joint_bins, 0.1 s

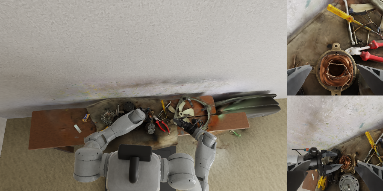R joints -118 -64 112 -90 43 46 55, 304 -261 258, 56 73 -39, 13 -55 -82, 79. L joints 71 -76 -30 -75 -30 48 8, 366 -47 104, 30 -31 -90, -71 -71 0, 78. Camera 62 -26 1494, 32 1 -95, 8 -100 1

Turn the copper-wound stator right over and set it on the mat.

128 128 128 128 128 128 128 255 128 127 129 133 129 124 127 254
